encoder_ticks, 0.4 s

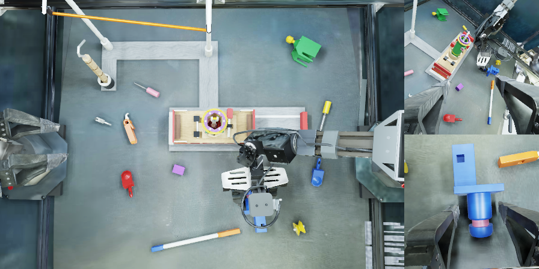R joints -7 23 24 48 62 -131, -104 -108 18, -67 -6 -74, -8 100 0, 50. L joints -21 -63 41 36 58 -71, 27 246 347, 20 -87 -45, -76 -42 49, 57. Camera -3 4 857, 8 2 -100, 1 -100 -2
1970,2309,2323,2596,2756,557,50,1808,1330,2511,2460,2714,1239,57

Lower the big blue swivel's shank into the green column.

1970,2310,2323,2597,2755,555,0,1808,1330,2511,2460,2714,1239,58
